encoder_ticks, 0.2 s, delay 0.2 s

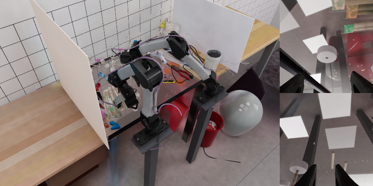R joints 38 139 115 -75 -13 45, 315 61 40, -26 7 -96, -15 -99 -3, 22. L joints 5 90 45 -54 18 -64, 201 195 50, -13 -31 -94, 94 -34 -1, 56. Camera -520 706 1072, 55 -42 -73, -61 -79 0
2478,3629,3351,1193,1906,2560,22,2100,3068,2558,1433,2249,1319,56

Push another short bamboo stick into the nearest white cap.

2477,3632,3346,1168,1903,2560,23,2100,3068,2558,1433,2249,1320,56
